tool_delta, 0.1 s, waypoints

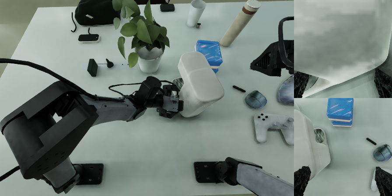R 318 251 196, -4 88 46, 100 4 2, 93. L 132 512 202, 87 46 17, -6 44 -90, 93. Camera 550, -1 92 39, 100 1 0

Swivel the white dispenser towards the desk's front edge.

R500500500500502500501 L527512521522492489501
